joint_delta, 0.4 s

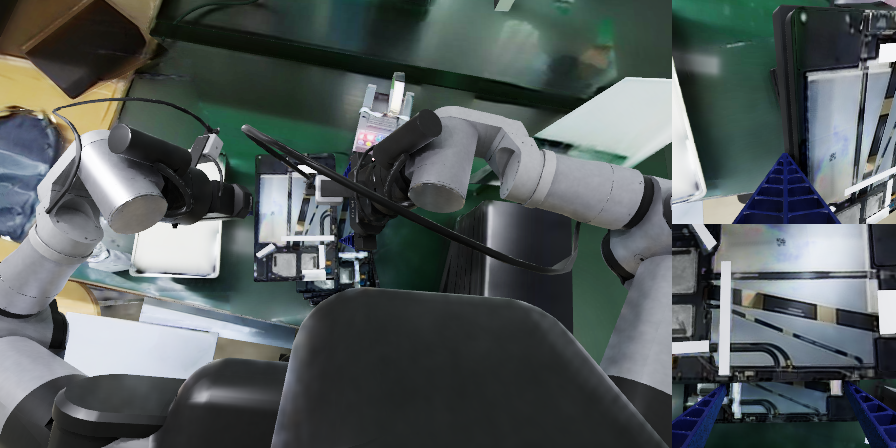R joints -79 -48 69 -107 -89 61 -111, 328 31 201, -5 50 -86, 99 10 0, 103. L joints -20 61 -7 -127 76 89 41, 316 201 202, 19 -35 -92, 3 -93 36, 0. Camera 134 27 895, 24 2 -97, 7 -100 0

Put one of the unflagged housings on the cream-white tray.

R496538485518501471512500 L528513542523540490555500
